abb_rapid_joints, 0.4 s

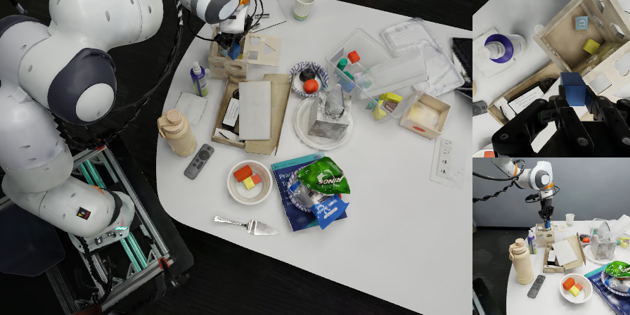R joints 31 23 -13 -101 5 124 97, 616 218 225, 0 1 -100, 99 13 0, 29. Camera 280 -306 1076, 15 23 -96, 84 -55 0
MoveAbsJ [30.5,23.4,-12.6,-100.6,5.5,123.5,97.5], vmax, fine, tool0;
g_MoveTo 29.0;

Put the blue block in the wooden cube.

MoveAbsJ [31.5,29.5,-12.0,-91.7,5.6,120.5,100.2], vmax, fine, tool0;
g_MoveTo 0.0;
